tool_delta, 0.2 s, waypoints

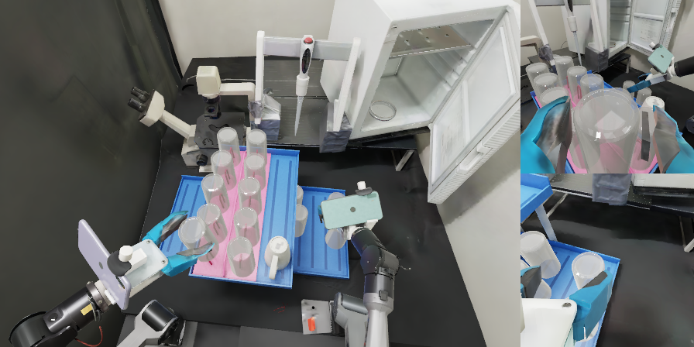R 233 827 424, -4 60 80, 99 -10 12, 94. L -148 597 250, 71 25 66, 69 0 -73, 57. Camera 993, -1 83 56, 100 1 0

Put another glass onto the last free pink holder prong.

R502511522496501511501 L471500507500500500460
